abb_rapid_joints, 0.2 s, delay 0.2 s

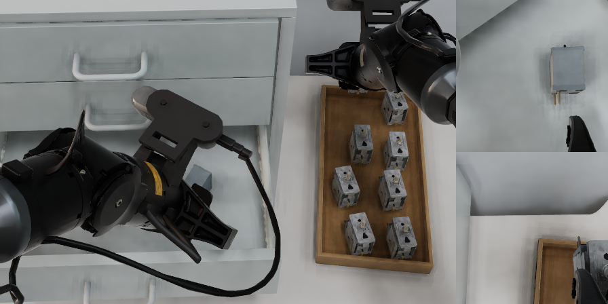R joints 12 144 -121 -18 35 26, 617 -185 112, 62 -1 -79, -1 -100 0, 25. L joints -41 113 -73 2 25 -3, 391 31 155, 45 -29 -85, -55 -83 0, 32. Camera -1 -3 765, 60 -1 -80, -1 -100 1
T_ROB_R: MoveAbsJ [11.8,143.9,-120.8,-18.3,35.0,25.9], vmax, fine, tool0;
T_ROB_R: g_MoveTo 25.3;
T_ROB_L: MoveAbsJ [-41.4,112.9,-73.2,2.4,25.1,-3.3], vmax, fine, tool0;
T_ROB_L: g_MoveTo 32.5;

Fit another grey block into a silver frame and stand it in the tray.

T_ROB_R: MoveAbsJ [11.4,154.1,-136.9,-13.6,45.4,20.8], vmax, fine, tool0;
T_ROB_R: g_MoveTo 0.0;
T_ROB_L: MoveAbsJ [-41.4,113.0,-73.2,2.4,25.0,-3.3], vmax, fine, tool0;
T_ROB_L: g_MoveTo 33.4;
